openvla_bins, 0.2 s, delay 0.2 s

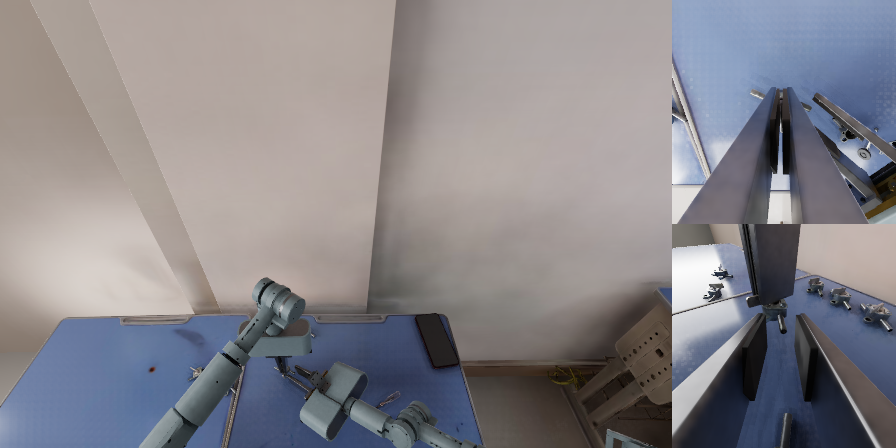R -102 391 824, -75 -7 66, 58 -54 61, 22. L -134 361 819, 1 76 65, 100 -2 0, 2. Base. Camera 872, -1 -75 -66

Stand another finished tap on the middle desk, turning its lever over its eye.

128 128 128 128 128 128 63 113 115 146 128 133 132 0 128 128 128
